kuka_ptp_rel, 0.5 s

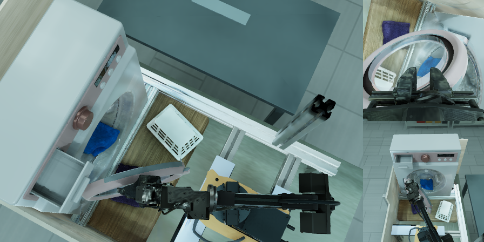R joints 25 -38 32 -4 67 93, 198 85 321, 46 11 -88, 81 37 46, 19. Camera 86 94 1147, 11 -22 -97, -89 -46 0

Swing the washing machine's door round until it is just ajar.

PTP_REL {A1 -11.94, A2 1.41, A3 -0.76, A4 8.62, A5 -0.50, A6 -17.85}
GRIP(19.6)
